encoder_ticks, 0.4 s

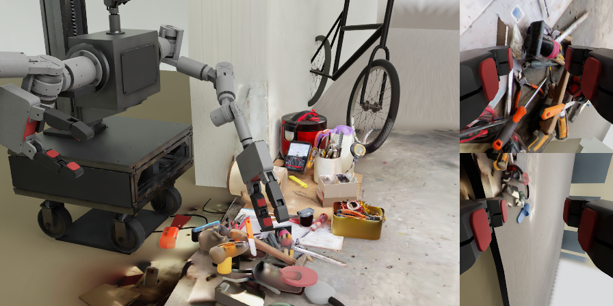R joints -24 -20 38 115 -141 -122 -142, 171 -498 411, 93 2 -36, 36 2 93, 106. L joints 13 97 26 -57 -61 30 -138, 630 -59 57, 47 -42 -78, 55 -55 63, 106. Camera 1026 -1619 904, -32 88 -34, 94 34 0
1775,1817,2482,3351,447,656,430,106,2197,3151,2345,1401,1358,2395,482,106

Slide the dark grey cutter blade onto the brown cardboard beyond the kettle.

1775,1817,2482,3351,447,656,430,106,2196,3123,2347,1369,1409,2396,455,106
